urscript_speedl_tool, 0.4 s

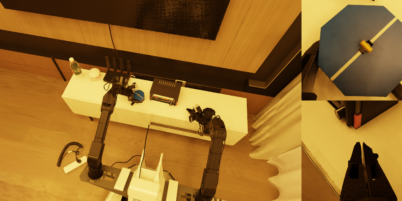R 276 1231 642, -54 38 75, 81 1 58, 0. L -88 1291 796, 78 62 9, 11 0 -99, 89. Camera 1320, 1 86 51, 100 -1 0

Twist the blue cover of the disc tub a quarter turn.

speedl(in_tool([0.000, 0.000, 0.000, 0.00, 0.00, 0.00]), a=5) # right
rq_move(255) # right
speedl(in_tool([-0.001, -0.002, -0.001, 0.00, -0.01, 0.00]), a=5) # left
rq_move(133) # left
